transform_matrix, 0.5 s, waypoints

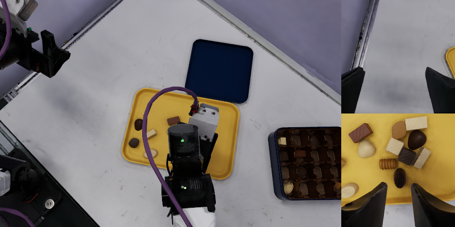R 351 39 74, 52 27 -81, 43 -90 -2, 33. L 293 421 223, 84 17 -51, 20 -98 0, 86. Camera 247 -6 762, 19 20 -96, 68 -73 -2
right matrix: 0.735 0.431 0.524 0.351 0.338 -0.902 0.268 0.039 0.588 -0.020 -0.808 0.074; gripper: 0.033
left matrix: 0.503 0.203 0.840 0.293 0.106 -0.979 0.173 0.421 0.858 0.002 -0.514 0.223; gripper: 0.086

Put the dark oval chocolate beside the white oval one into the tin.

right matrix: 0.743 0.420 0.520 0.350 0.347 -0.907 0.238 0.040 0.572 0.004 -0.820 0.060
left matrix: 0.502 0.202 0.841 0.293 0.104 -0.979 0.173 0.421 0.859 0.001 -0.512 0.223
